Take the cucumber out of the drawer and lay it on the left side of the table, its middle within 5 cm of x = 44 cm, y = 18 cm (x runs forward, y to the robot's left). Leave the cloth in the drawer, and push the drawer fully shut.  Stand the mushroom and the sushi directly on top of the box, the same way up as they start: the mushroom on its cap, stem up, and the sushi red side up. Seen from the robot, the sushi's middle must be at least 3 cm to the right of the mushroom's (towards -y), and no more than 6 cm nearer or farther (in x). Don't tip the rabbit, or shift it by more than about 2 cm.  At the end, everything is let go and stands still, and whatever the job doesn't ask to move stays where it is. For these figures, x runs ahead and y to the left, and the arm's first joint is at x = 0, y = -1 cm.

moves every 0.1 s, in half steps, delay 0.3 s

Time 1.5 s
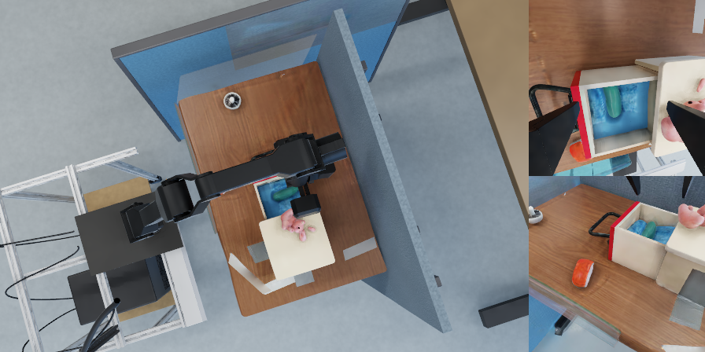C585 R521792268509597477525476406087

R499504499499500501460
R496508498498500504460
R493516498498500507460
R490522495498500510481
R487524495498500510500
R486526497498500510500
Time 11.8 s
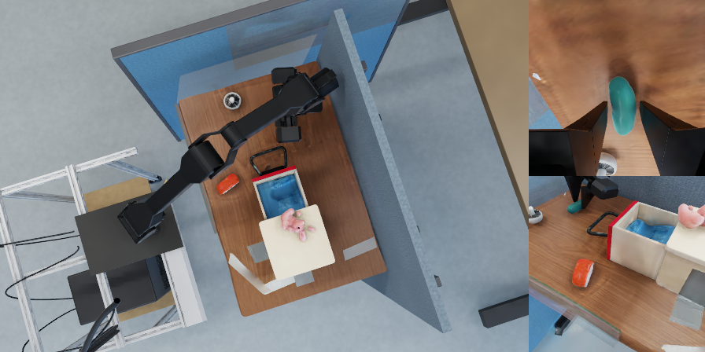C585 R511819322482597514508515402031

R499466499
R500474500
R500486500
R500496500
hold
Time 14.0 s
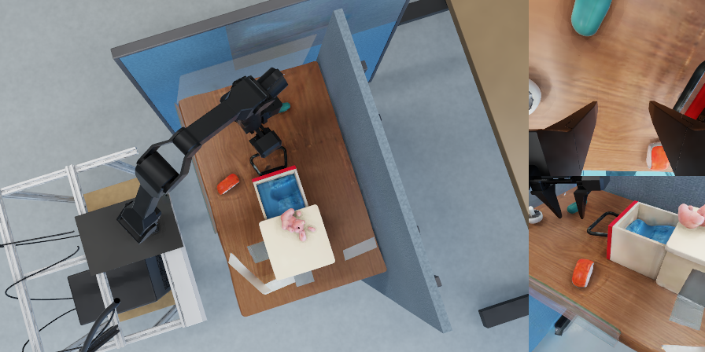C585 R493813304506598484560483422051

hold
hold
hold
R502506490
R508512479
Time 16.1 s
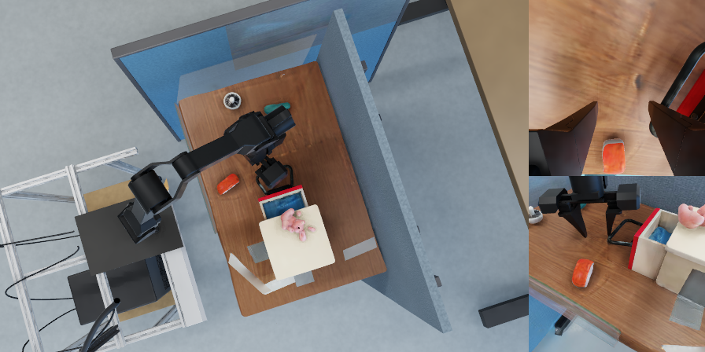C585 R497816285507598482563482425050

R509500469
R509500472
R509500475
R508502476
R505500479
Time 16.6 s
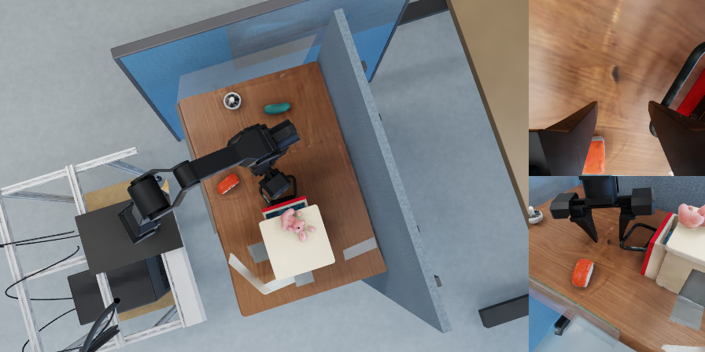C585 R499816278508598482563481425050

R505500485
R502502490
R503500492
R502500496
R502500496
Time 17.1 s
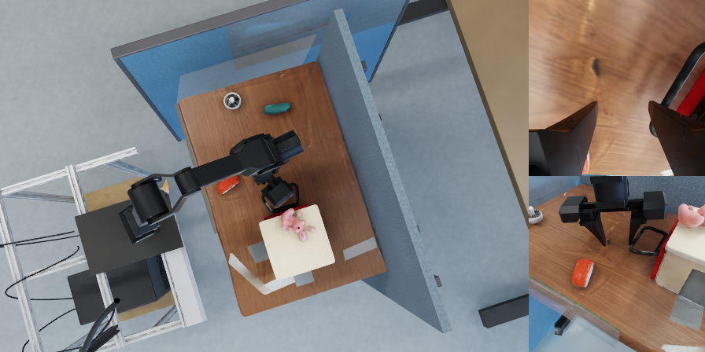C585 R501816273508598482563481425050

R496494507
R494486517
R494482522
R494482522
R494478517
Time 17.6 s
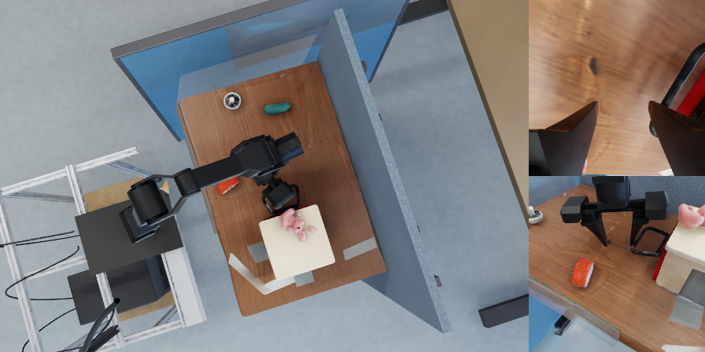C585 R501815273508598482564481425050

R497472511
R498470510
R498470510
R498478507
R499490501
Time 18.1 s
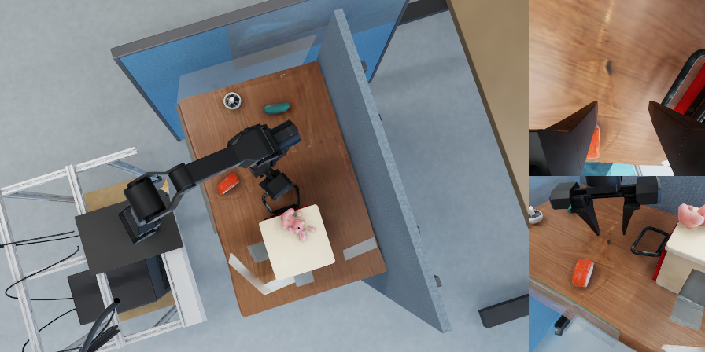C585 R499810278508598482564481425050

hold
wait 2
R496500498
R479502492507502499500
R459506483514502500500
R443512480518502502500
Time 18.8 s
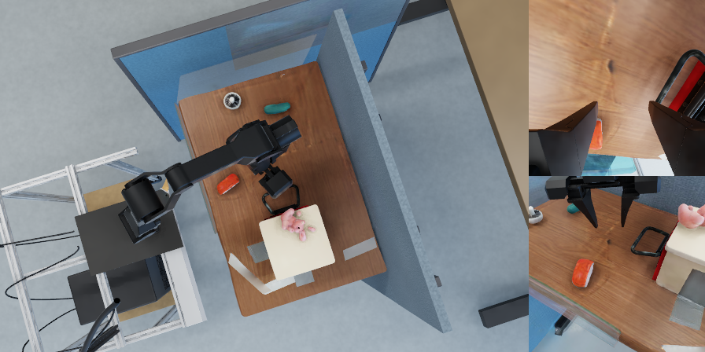C585 R499806279508598482564481425050

R434518480521504502500
R431522480523504501500
R434522483521502499500
R445520486517500500500
R466514491511500500500
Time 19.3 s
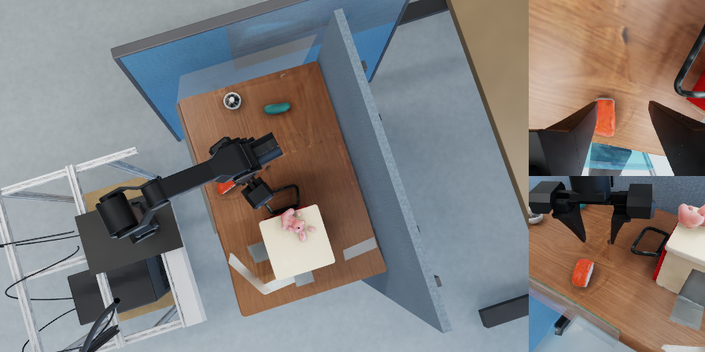C585 R487809274508600495561491422050

R486506497
hold
hold
hold
hold
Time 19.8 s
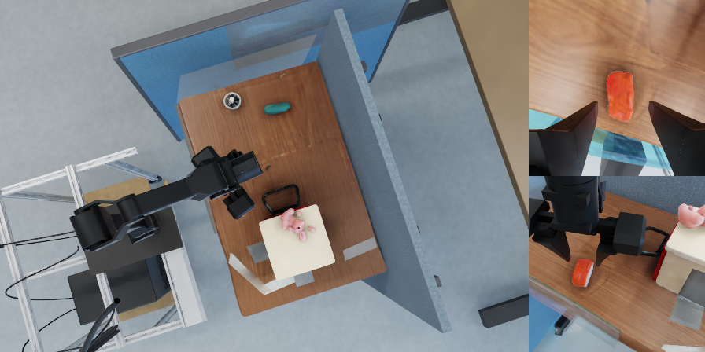C585 R478812271507600505561500420050

R500506500
R500512500499498501500
R501514501
R499512501500496500500
R500510500
R500510500
R500510500
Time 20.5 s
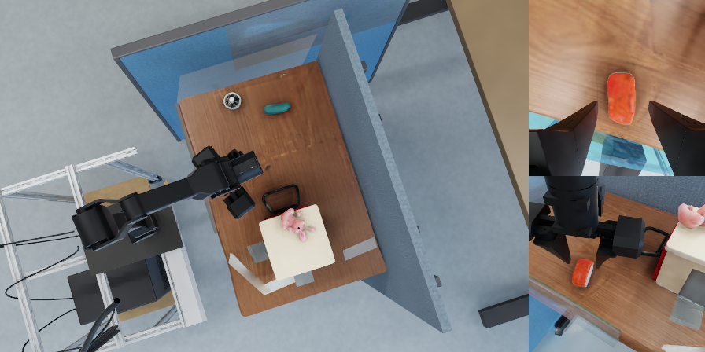C585 R478814271507600505561500421050

R500510500500498500500
R501508501
R500508500
R500510500
R500510500
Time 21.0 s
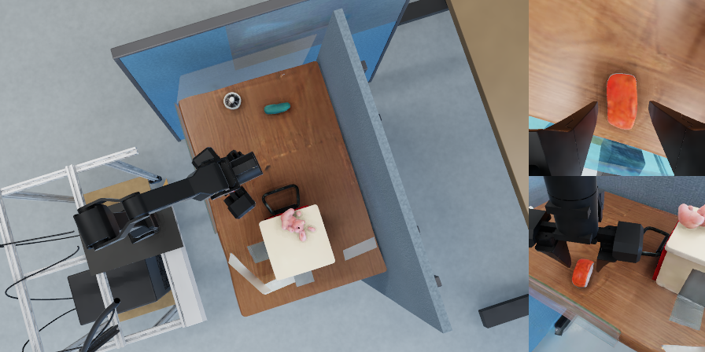C585 R478816271507600505563500422050

R499510501
R501508501
R500510500
R500506500
hold
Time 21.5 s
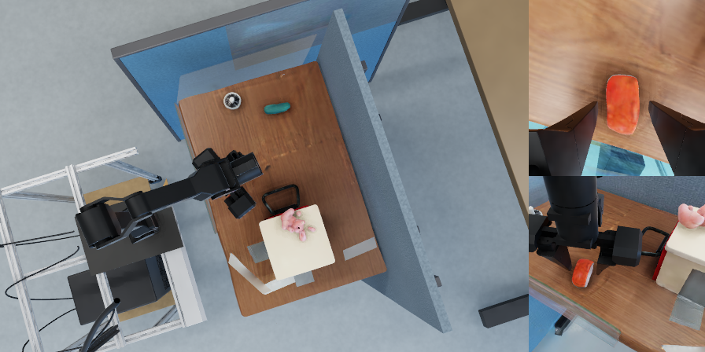C585 R478818271507600505563500422050

hold
hold
R500500500500498500469
R500500500500500500469
R499500501500500500483
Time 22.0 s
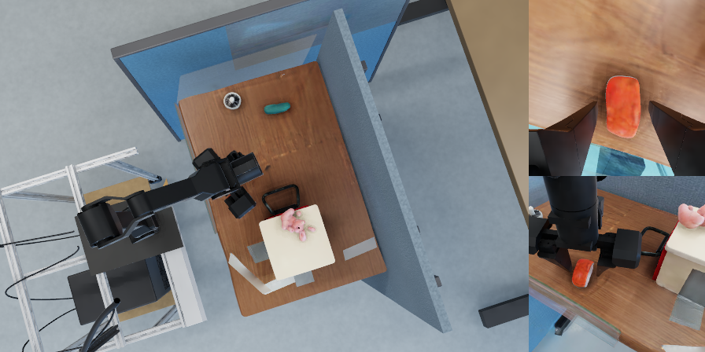C585 R478819271507600505563500422050

R500500500500500500494
R500500500500500500494
R500500500500500500494
R500488500500500500504
R500476500
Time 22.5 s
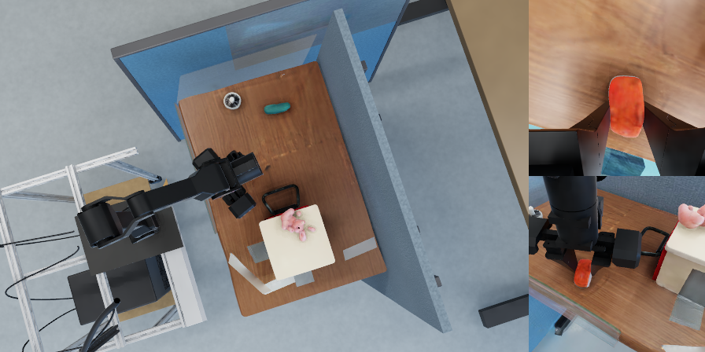C585 R478819271507600505564500423025

R500468500
R500476500
R501490501
hold
hold
hold
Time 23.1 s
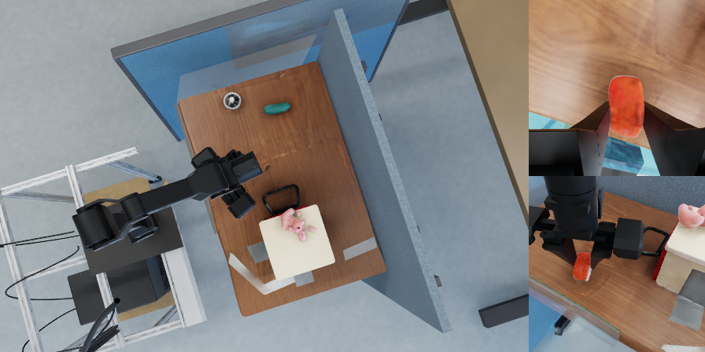C585 R478815271507600505564500423025

hold
R507494499
R523478495499502499500
R543458487500506497500
R560440479500510497500
R570426469501514499500
R573414458500514497500
R571408447500516497500
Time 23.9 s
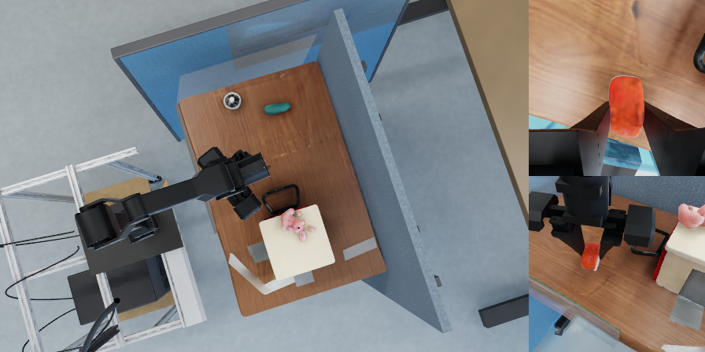C585 R483809270509599505561499421025

R564406440500516497500
R553410436500514497500
R538420439500512497500
R528432446500512497500
R518450458499510499500
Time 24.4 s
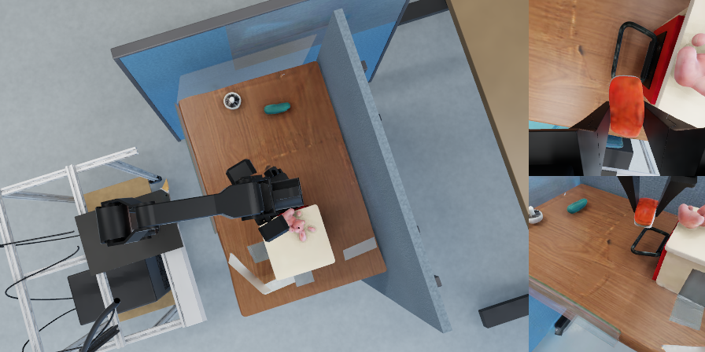C585 R499789259511599504551498414025

R511470473
R503490489
hold
hold
hold
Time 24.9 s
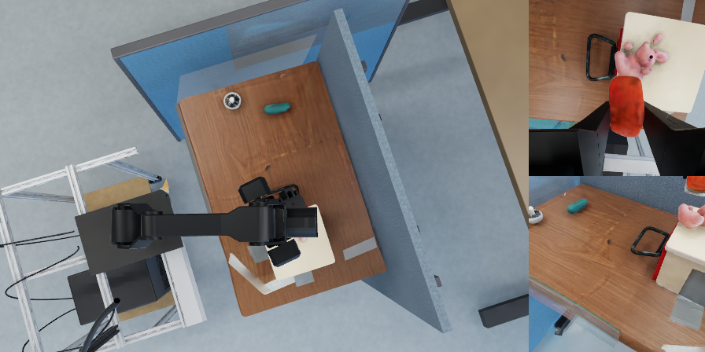C585 R506774247513599503543497410025

hold
R510506488500502500500
R538522453500508503500
R563544410500514506500
R571560383500518506500
R557564383500516506500
R535546418500512506500
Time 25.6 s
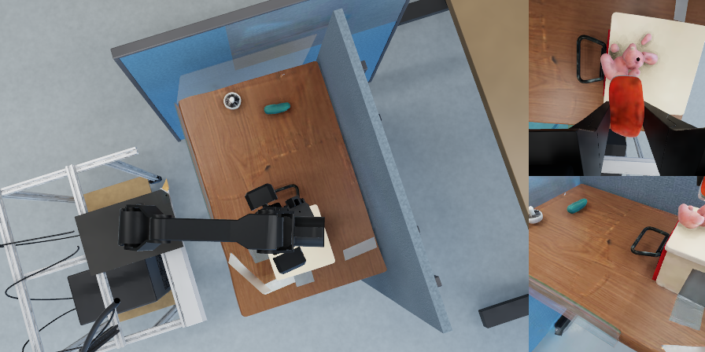C585 R511777241512599502540497408025

R514520465
R503504494
hold
hold
hold
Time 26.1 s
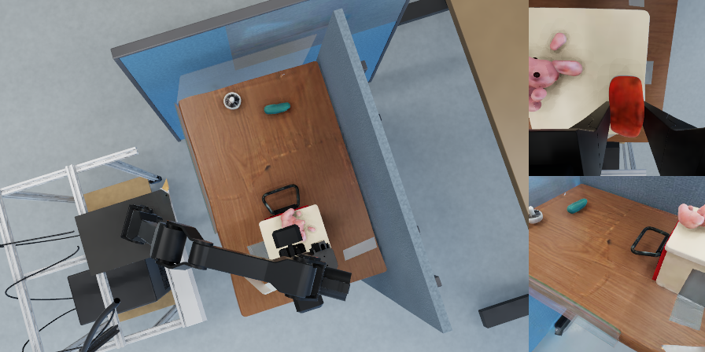C585 R521788222508600502531499405025

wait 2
R500504500
R501508501
R500510500
R500510500
R500510500
R501508499
R501508499
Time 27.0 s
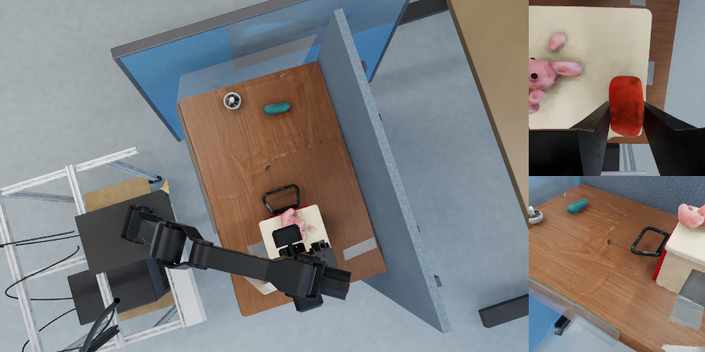C585 R521789222507600502531499405025

R500506500
R500508500
R500510500
R501508501
R500508500
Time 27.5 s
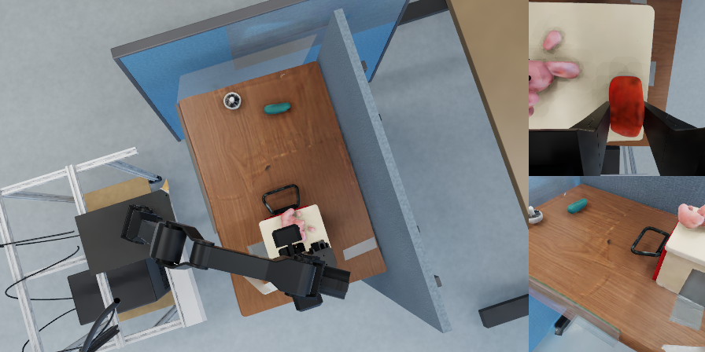C585 R521791222507600502531499405025

R500508500
R501504499
hold
hold
hold
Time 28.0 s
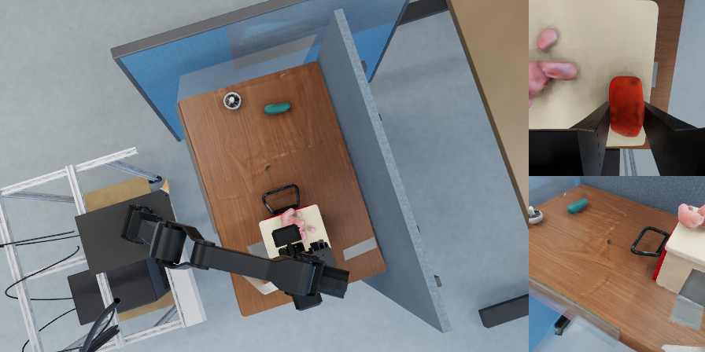C585 R521793222507600502531499405025

hold
R500500500500500500519
R500498500500500500519
R500486500500500500512
R499476501
R499470501
R500470500
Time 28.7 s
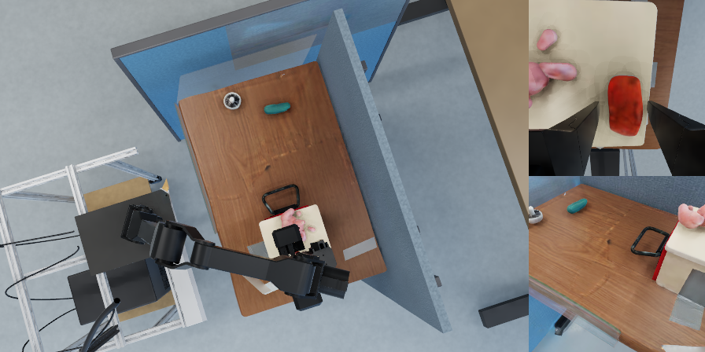C585 R521793222508600502531499405047

R499470499
R499484499
R500496500
hold
hold
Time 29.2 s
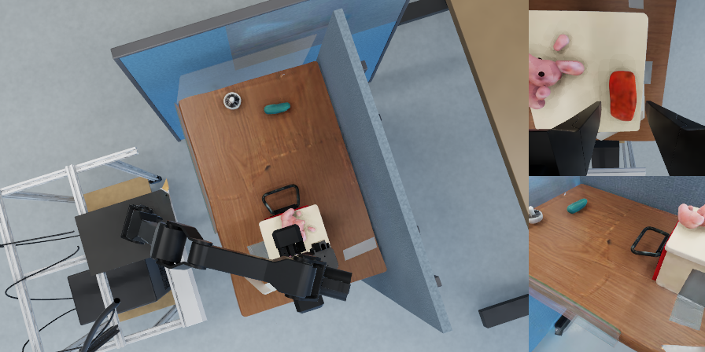C585 R521786222508600502531499405043

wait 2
R503494511502496496500
R510484546502490484500
R515472588504480472500
R513460628505472462500
R500454651510466455500
R483452659513462452500
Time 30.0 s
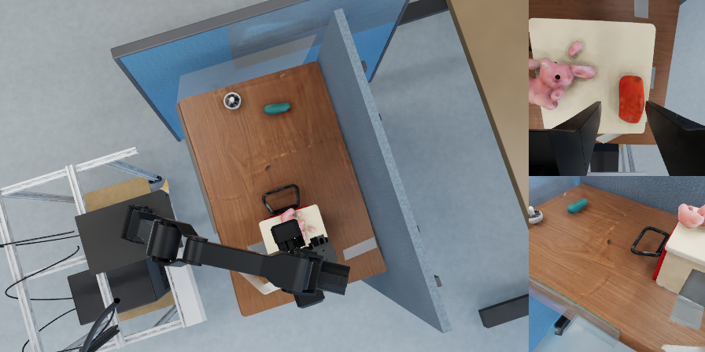C585 R522784227514599503536498407043

R466454653517460454500
R457460632518464461500
R456470602515472469500
R469482563510482482500
R487492524504492493500
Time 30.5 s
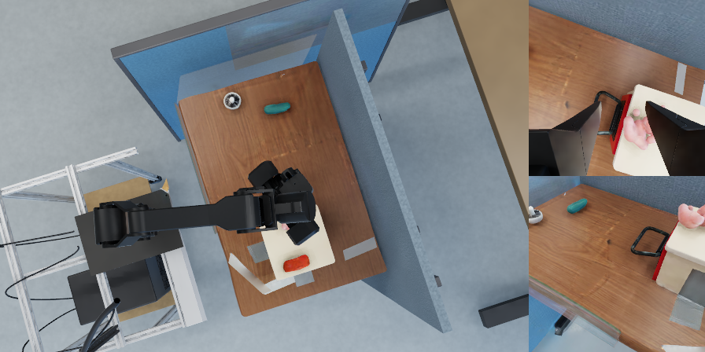C585 R519774261545587520558489419043

R497500503
hold
hold
hold
R500512517500496500500
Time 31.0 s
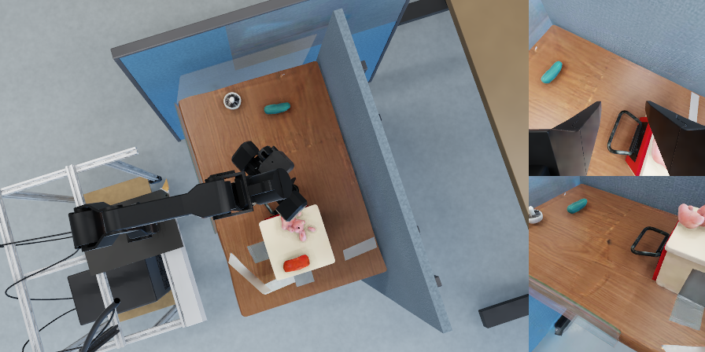C585 R513769275553578533567486427043

R493540565503482503500
R475576622505464506500
R447606665508452509500
R414622683508444509500
R382626672507444510500
R366614643507448510500
R377590603504456510500
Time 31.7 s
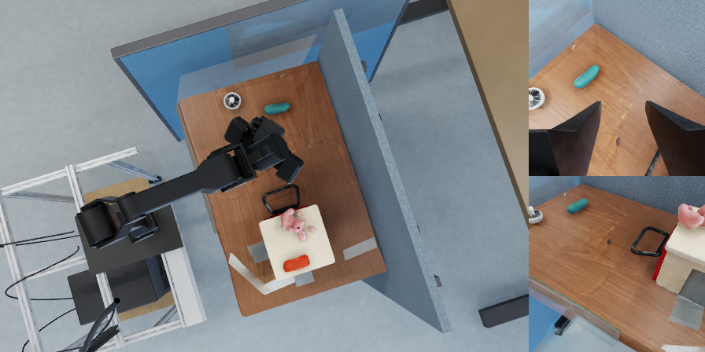C585 R508783296542578546581490442043

R418554559503472506500
R465522522501490501500
R494506503
hold
hold
